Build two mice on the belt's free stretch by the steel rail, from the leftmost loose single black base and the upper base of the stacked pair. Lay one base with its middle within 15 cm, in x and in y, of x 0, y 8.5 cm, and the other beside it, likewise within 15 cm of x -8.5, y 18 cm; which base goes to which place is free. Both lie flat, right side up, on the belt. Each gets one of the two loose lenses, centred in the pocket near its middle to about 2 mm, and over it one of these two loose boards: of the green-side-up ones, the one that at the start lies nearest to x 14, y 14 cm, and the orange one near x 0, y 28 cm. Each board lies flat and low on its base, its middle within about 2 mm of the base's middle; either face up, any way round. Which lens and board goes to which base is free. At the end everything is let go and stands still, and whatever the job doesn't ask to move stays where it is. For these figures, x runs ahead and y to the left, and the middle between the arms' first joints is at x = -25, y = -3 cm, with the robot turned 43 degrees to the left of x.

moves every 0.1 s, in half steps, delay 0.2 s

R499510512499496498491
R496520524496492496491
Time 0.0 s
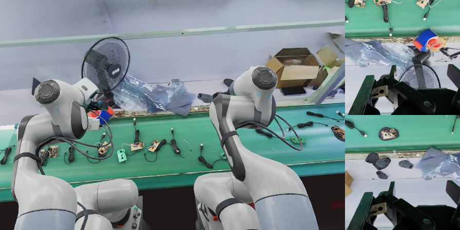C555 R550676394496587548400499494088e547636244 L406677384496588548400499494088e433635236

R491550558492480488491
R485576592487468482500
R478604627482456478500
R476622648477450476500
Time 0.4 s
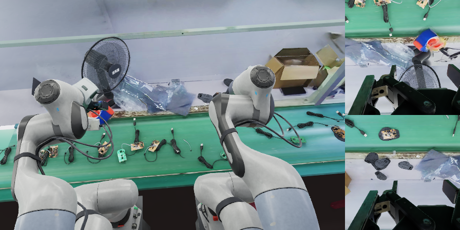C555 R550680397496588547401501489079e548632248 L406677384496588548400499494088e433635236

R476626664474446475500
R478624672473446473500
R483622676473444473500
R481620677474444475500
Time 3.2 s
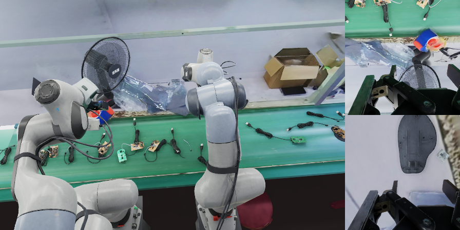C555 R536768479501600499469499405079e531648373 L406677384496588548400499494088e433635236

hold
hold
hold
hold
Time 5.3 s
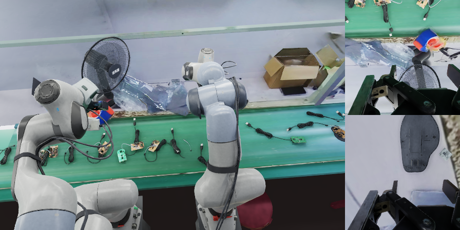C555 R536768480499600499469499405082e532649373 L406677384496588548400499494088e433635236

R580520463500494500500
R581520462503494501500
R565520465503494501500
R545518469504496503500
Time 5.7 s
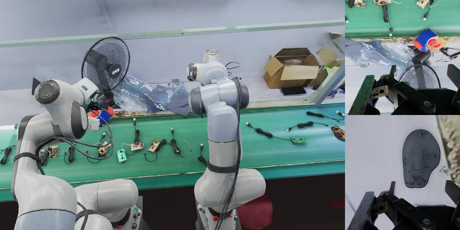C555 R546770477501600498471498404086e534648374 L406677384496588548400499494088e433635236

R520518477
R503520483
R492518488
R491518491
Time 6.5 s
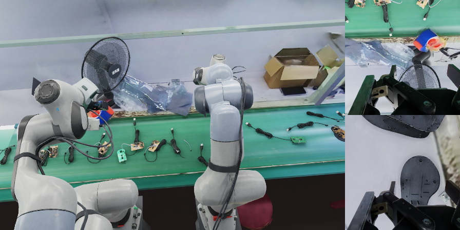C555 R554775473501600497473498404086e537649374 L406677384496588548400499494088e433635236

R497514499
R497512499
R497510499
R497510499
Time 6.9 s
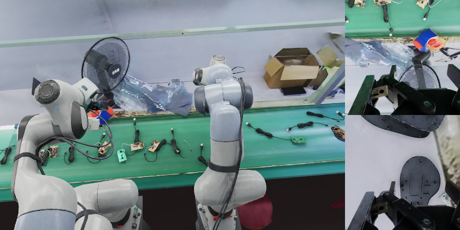C555 R554776473501600497473498404086e537649374 L406677384496588548400499494088e433635236

R498508496
R500506496
R500500496
R498496496
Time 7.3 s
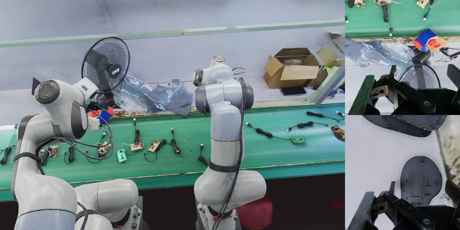C555 R553777473500600499473499404086e538649374 L406677384496588548400499494088e433635236

R497494499
R497494499
R499494498
R499494498
R499494498
R499496498
R500498496
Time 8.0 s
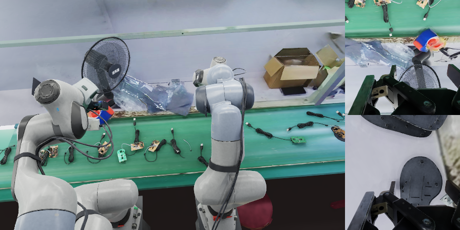C555 R553777473499600500473500404086e538649374 L406677384496588548400499494088e433635236

R500500496
R500500496
hold
hold
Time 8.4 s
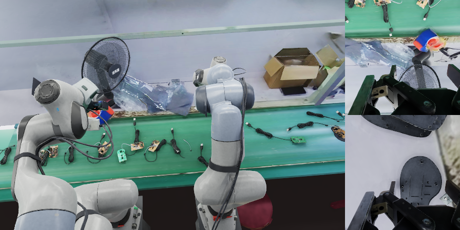C555 R553777473499600500473500404086e538648374 L406677384496588548400499494088e433635236

hold
R500500500499500498460
R500500500499500498460
R500500500499500498460
R500500500499500498460
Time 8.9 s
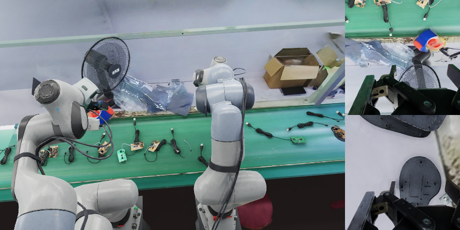C555 R553777473499600500473500404078e538648374 L406677384496588548400499494088e433635236

R499504498499500498460
R499502498499500498460
hold
hold
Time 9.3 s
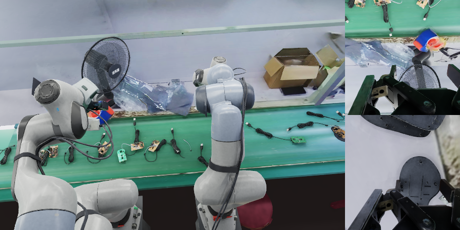C555 R553777473499600500473499404070e538648374 L406677384496588548400499494088e433635236

R504500500
R505500502
R505500502
hold
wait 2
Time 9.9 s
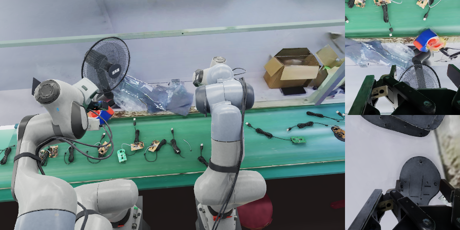C555 R553777473500600500473499404070e538648374 L406677384496588548400499494088e433635236

hold
R501486502
R501472502
R497428495
R493388486
R472384438500498500490
R449398389501494502490
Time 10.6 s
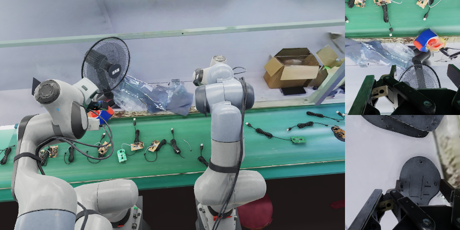C555 R553774473500600499474499404070e538646372 L406677384496588548400499494088e433635236

R431436340500492500490
R421468309500492500490
R417486302503492501490
R417494302504492500490
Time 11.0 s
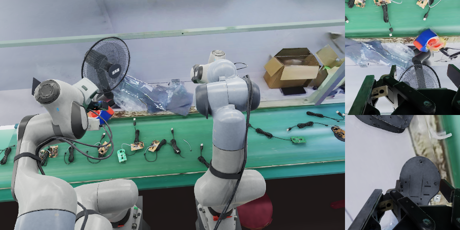C555 R547760462500600498476498403070e536633362 L406677384496588548400499494088e433635236

R420492308504490500490
R420486312507490501490
R420482316507490501490
R420480321508492503490
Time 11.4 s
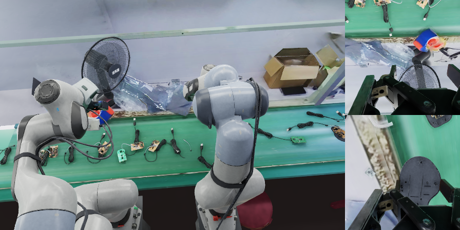C555 R535761434501600496480497402070e535621346 L406677384496588548400499494088e433635236

R431494342508492503490
R439510365508492503490
R459532409508496503490
R473548446507498501490
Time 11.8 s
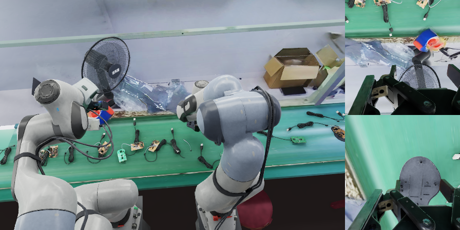C555 R524762409501600496485496401070e536614331 L406677384496588548400499494088e433635236

R486550480507500501490
R491550500505500502490
R492546511
R489544514
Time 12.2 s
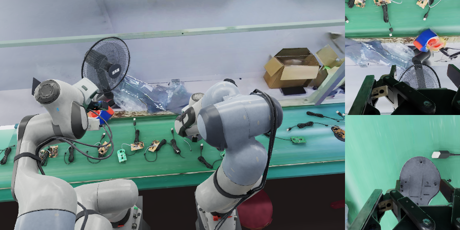C555 R520767397501600498487498401070e535613328 L406677384496588548400499494088e433635236

R490536516
R489528519
R490520521
R491516522506498504490
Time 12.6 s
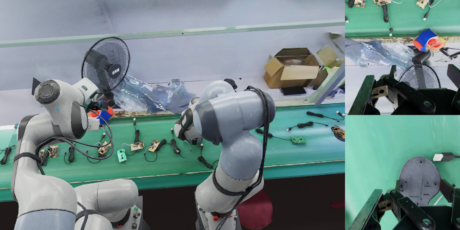C555 R520773396501600498486498401070e533615333 L406677384496588548400499494088e433635236

R492512524506498504490
R492510524504498504490
R493510521
R493508521
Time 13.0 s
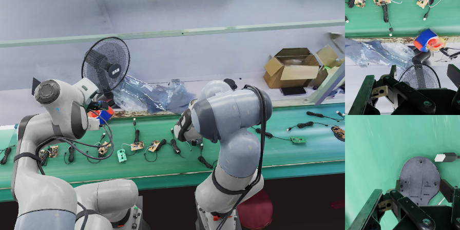C555 R520775396502600498486498401070e532616335 L406677384496588548400499494088e433635236

R494506523
R494506523
R494504523
R495504521
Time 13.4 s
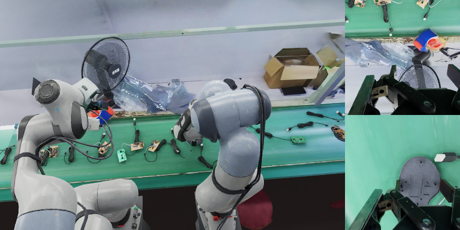C555 R520776396501600498486498401070e532616336 L406677384496588548400499494088e433635236

R498504514
R499504507
hold
hold
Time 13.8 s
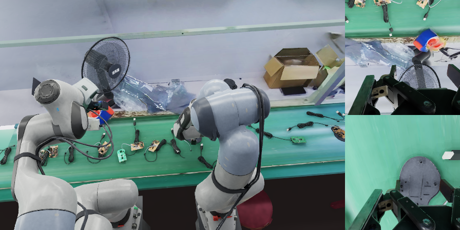C555 R519776399500600500487499401070e532617337 L406677384496588548400499494088e433635236

hold
R499496498
R499496498
R499496498
R499496498
R499496498
R499496498
R499496498
R499496498
R499496498
R499496498
R499496498
R499496498
R499496498
R499496498
R500498496
R500500496
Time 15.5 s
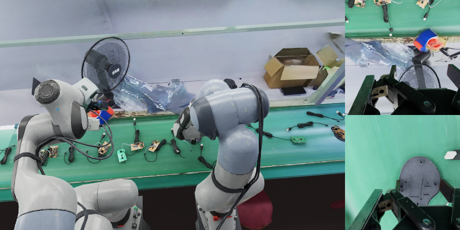C555 R519776399500600500487500401070e531617338 L406677384496588548400499494088e433635236

R502500495
R502500495
R502500495499500498518
R502500495499500498518
R500500496499500498518
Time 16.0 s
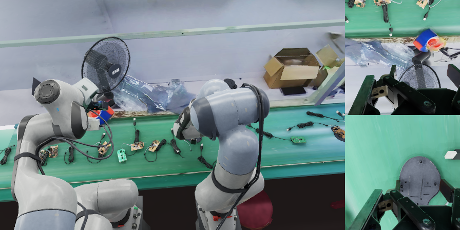C555 R519776400499600500487500401070e532617338 L406677384496588548400499494088e433635236

R501500497499502498513
hold
hold
hold
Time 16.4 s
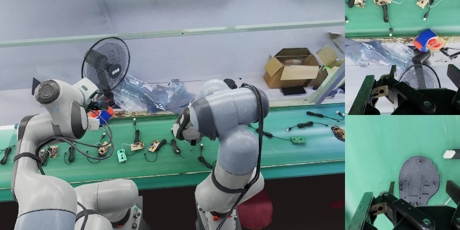C555 R519776399500600500487500401088e531617338 L406677384496588548400499494088e433635236

hold
hold
hold
hold
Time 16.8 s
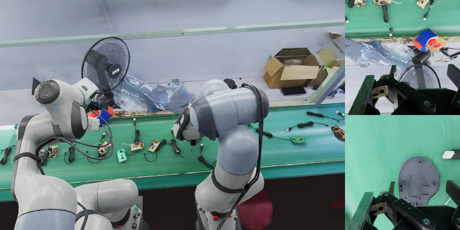C555 R519776399500600499486499401087e531617338 L406677384496588548400499494088e433635236

hold
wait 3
R501484502
R501468502
R503430514501502502460
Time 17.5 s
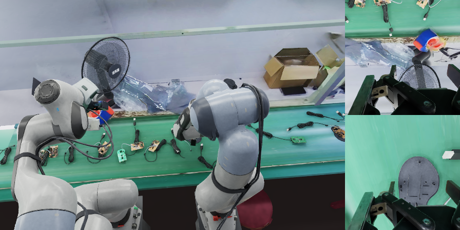C555 R519776399500600499486499401087e532616337 L406677384496588548400499494088e433635236

R503396528501506502460
R503400552503538501460
R505416573503568501465
R508452597503588501481
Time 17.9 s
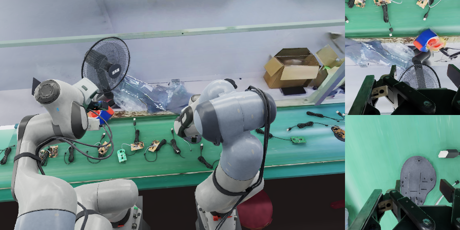C555 R520768400501600499483499401063e534614331 L406677384496588548400499494088e433635236

R514486614500598500489
R517508628497602499500
R517524637497604499500
R515532642496604500500
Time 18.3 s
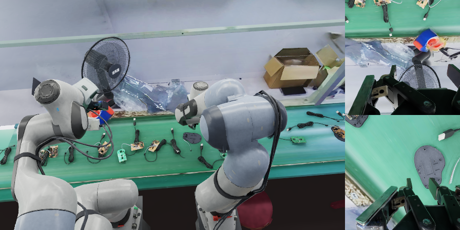C555 R521757411499600501443501418036e537612327 L406677384496588548400499494088e433635236

R511536644496606502500
R510536645496606502500
R508534646496606502500
R506534642496604502500
